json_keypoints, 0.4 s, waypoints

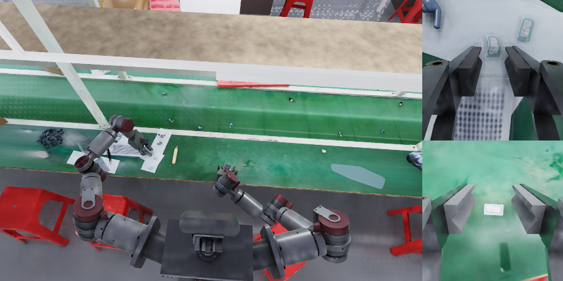R 450 -82 33, 67 -16 -73, -22 -97 0, 40. L 519 400 22, 3 -29 -96, -100 -8 0, 26. Camera -141 -7 1375, 49 3 -87, 7 -100 1
{"right": {"points": [370.0, -63.2, 120.5, 456.9, -52.4, 33.0, 443.4, -111.3, 33.3]}, "left": {"points": [516.2, 435.0, 137.0, 496.6, 397.8, 22.3, 542.0, 401.4, 22.4]}}

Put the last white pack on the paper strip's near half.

{"right": {"points": [374.9, -99.9, 131.0, 441.4, -58.4, 35.9, 455.3, -112.7, 38.5]}, "left": {"points": [516.2, 434.9, 137.0, 496.3, 397.7, 22.4, 542.3, 401.4, 22.5]}}
